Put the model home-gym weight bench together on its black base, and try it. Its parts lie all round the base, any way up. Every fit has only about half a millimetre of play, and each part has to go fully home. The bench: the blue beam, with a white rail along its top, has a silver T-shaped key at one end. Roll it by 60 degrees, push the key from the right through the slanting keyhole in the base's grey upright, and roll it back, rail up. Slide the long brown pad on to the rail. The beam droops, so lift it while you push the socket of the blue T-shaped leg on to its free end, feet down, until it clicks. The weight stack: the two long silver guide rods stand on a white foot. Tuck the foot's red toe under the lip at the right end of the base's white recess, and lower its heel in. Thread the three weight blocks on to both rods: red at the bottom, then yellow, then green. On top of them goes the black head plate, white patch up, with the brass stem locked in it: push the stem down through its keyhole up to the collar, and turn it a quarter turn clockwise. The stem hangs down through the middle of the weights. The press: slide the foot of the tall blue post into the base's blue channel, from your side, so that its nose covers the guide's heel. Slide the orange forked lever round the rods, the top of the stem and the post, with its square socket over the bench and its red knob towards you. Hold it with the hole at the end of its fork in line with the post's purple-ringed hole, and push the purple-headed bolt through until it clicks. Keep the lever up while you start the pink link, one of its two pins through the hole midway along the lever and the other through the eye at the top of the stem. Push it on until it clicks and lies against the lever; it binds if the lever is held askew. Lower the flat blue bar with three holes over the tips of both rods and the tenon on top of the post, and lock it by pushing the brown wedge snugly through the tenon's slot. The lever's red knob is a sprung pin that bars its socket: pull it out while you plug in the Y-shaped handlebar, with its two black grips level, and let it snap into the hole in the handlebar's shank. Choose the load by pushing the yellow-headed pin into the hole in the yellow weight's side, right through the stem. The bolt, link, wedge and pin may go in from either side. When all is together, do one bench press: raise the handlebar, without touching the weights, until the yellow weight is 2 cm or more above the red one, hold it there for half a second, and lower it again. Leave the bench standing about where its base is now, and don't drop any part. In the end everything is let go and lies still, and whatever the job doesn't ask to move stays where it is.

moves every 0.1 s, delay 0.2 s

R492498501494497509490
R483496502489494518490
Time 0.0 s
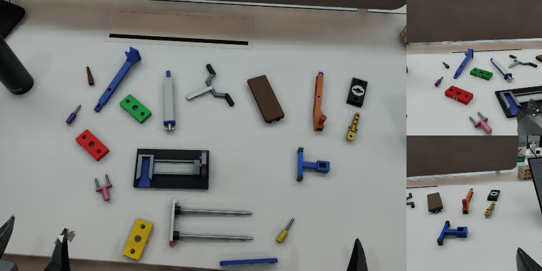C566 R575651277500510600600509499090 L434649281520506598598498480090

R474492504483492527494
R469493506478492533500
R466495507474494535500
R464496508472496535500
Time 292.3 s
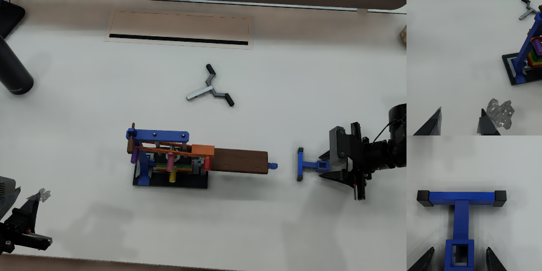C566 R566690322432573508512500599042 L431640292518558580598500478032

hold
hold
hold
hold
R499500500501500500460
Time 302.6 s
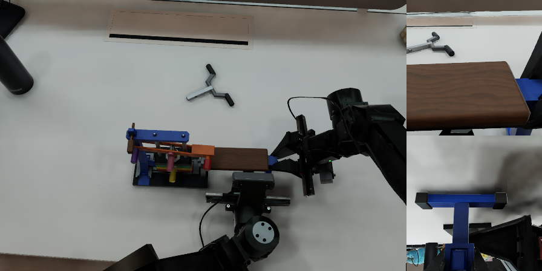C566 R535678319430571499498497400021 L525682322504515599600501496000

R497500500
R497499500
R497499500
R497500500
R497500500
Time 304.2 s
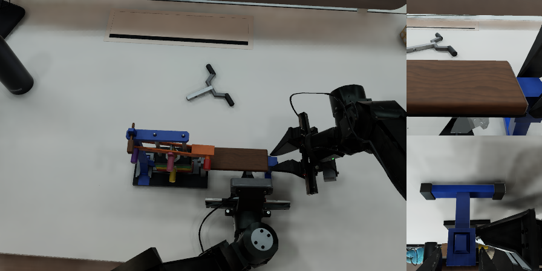C566 R537675320431572500498498400031 L524681318502512599600498498000

R507495500 L500512490497502504500
R506497501 L500513490497502504500
R506497501 L502512489497502504500
R506497501 L502512489496503504500
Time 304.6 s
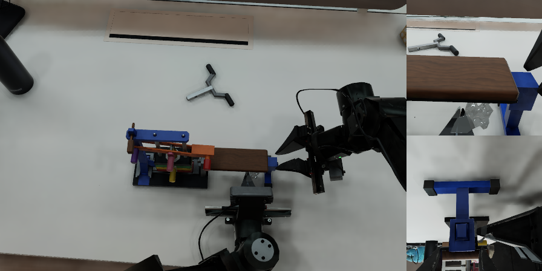C566 R538673319431572499498497400031 L524680315502511599600496499000

R506498500 L501512489496503505500
R504498500 L500512489497502505500
R503499500 L500514492497502505500
L501513495497502505500
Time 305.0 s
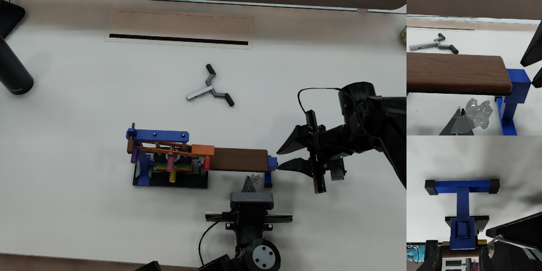C566 R539673319431572500498497400031 L524680312502511599600496498000

L501513497497502505500
L501514497497502505500
L501514497497503505500
L501513497497503505500
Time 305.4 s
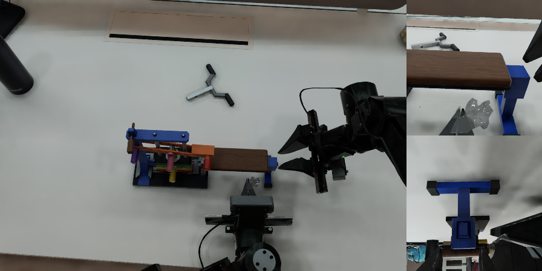C566 R539673319431572500498497400031 L524680311502511599600496499000

L501512498497503505500
L501509498498502503500
L501506499
L500504499
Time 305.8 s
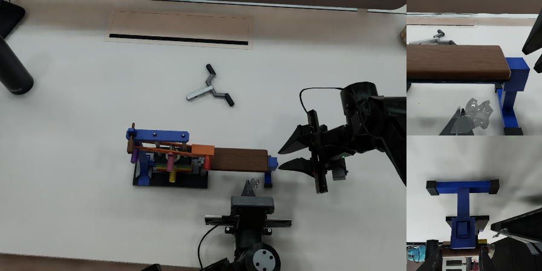C566 R539673319431572500498497400031 L524682311504513599600499497000

L500502500
hold
hold
hold
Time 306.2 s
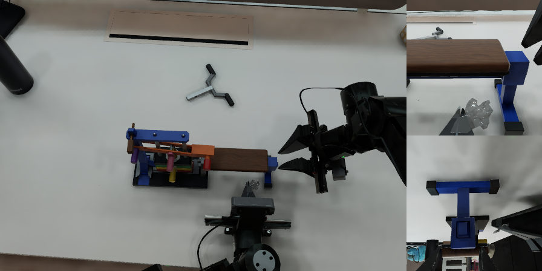C566 R539673319431572500498497400031 L524683310504514599600500496000

hold
R506488498507496498500 L504488494501499496530
R513476496515492496500 L508475488503499492530
R521467491526486491500 L513466494500509504521
R524467486533482487500 L515463505496519517500
R524470484537479484500 L511472510492526528500
R524472485538479483500 L507483507490529533500
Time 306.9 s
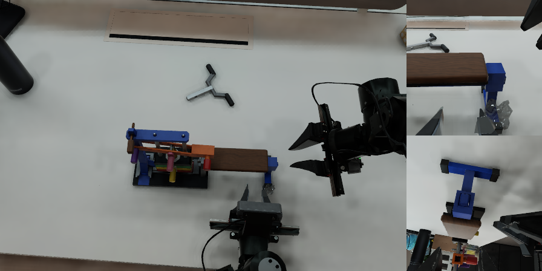C566 R545660315436576510514524404031 L529673308514515598599504485029

R524477484537479480500 L502491497490532533500
R524479484536479479500 L498493489489534532500
R524482484535479476500 L493486508489527519500
R525484483535480475500 L490478530487519507500
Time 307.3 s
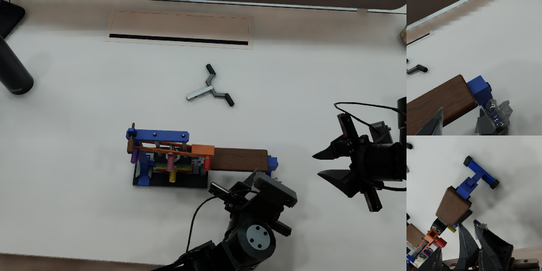C566 R553649307448579531546557432031 L529668309540538583578535447030

R525487483534481472500 L483470550487509495500
R525488483533482471500 L480466555487504490500
R525490483532483469500 L476465555488503487500
R525491483531484468500 L472470554488504487500
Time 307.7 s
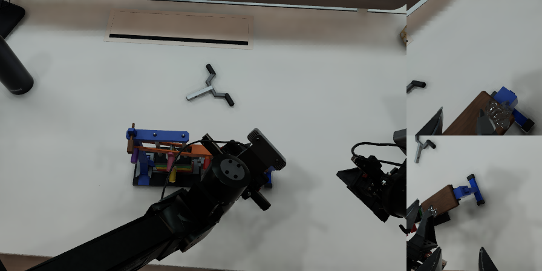C566 R561643297462576552577557472031 L524657326551550570569525432030

R525494484530486465500 L473490556492508491500
R525495484528488464500 L475506561495512493500
R522497488523491468500 L470517558498514494500
R519497492519493473500 L465516553500515494500
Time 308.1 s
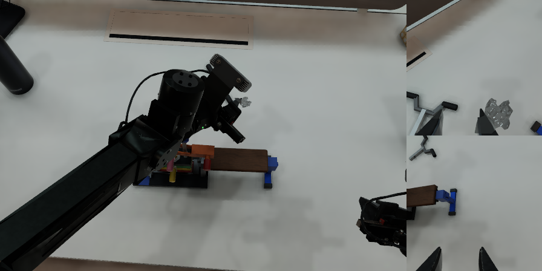C566 R569641288479566573597525506031 L513651351562549561566507426030

R512498499511497484500 L463521541503514493500
R507498504505500493500 L464532529503514493500
R504498506502501497500 L473546509503512494500
R503499505 L481553495503510495500
